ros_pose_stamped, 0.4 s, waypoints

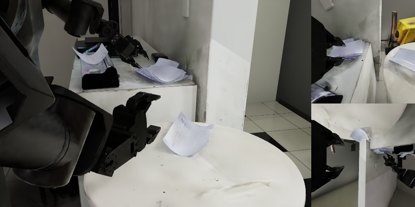R 306 -150 212, 70 72 0, 0 -1 100, 70. L 386 401 206, 70 27 -67, -69 0 -72, 36. Camera 164 -751 462, 22 91 -35, 97 -23 0
right_pose: {position: {x: 0.3064, y: -0.1499, z: 0.2121}, orientation: {x: 0.267, y: 0.653, z: 0.657, w: 0.266}}
right_gripper: {position: 0.0697}
left_pose: {position: {x: 0.3862, y: 0.4015, z: 0.2059}, orientation: {x: -0.681, y: 0.607, z: -0.188, w: 0.363}}
left_gripper: {position: 0.0365}

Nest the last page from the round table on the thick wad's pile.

right_gripper: {position: 0.0705}
left_pose: {position: {x: 0.3932, y: 0.3124, z: 0.1759}, orientation: {x: -0.605, y: 0.713, z: -0.191, w: 0.300}}
left_gripper: {position: 0.0367}
